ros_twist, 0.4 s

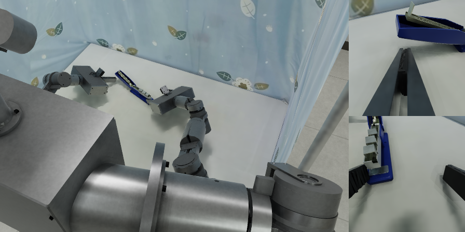R 617 73 22, 42 72 -56, 86 -51 -1, 96. L 621 305 26, 77 -40 -50, -46 -89 1, 0. Camera -243 -385 1065, 58 26 -77, 41 -91 0

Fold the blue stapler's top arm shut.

right_twist: {linear: {x: 0.000, y: 0.000, z: 0.000}, angular: {x: 0.00, y: 0.00, z: 0.00}}
right_gripper: {position: 0.096}
left_twist: {linear: {x: 0.037, y: -0.018, z: -0.014}, angular: {x: 0.00, y: 0.00, z: 0.00}}
left_gripper: {position: 0.000}
